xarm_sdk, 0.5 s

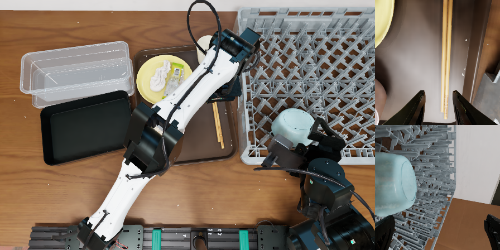R 237 -251 196, 89 -23 -39, 37 -13 92, 91. L 379 -46 86, 1 5 -100, 12 -99 -4, 29. Camera 62 33 786, 32 0 -95, 0 -100 0
right.set_servo_cartesian([236.9, -251.4, 195.7, 113.1, -1.6, 75.1])
right.set_gripper_position(848)
left.set_servo_cartesian([379.1, -46.1, 85.7, -177.5, -1.1, 6.9])
left.set_gripper_position(266)

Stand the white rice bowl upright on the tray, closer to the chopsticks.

right.set_servo_cartesian([236.9, -251.4, 195.6, 113.0, -1.6, 75.0])
right.set_gripper_position(849)
left.set_servo_cartesian([329.2, -0.1, 112.0, -170.7, 0.0, -0.3])
left.set_gripper_position(261)
